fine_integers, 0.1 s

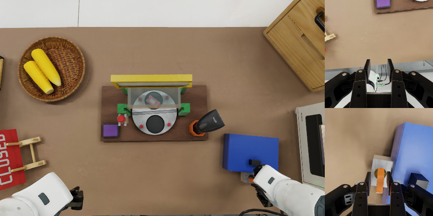R 313 -318 70, -1 3 -100, 100 6 -1, 30. L 342 264 303, 0 0 -100, -11 -99 0, 35. Camera 484 11 870, 13 1 -99, -1 -100 -1
31317,-31784,7032,-21372,-22645,-277,2962,34229,26382,30312,-31340,1651,1,3474

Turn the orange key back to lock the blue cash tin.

31578,-31947,7403,-21576,-22601,-317,2981,34230,26403,30311,-31336,1653,-3,3508
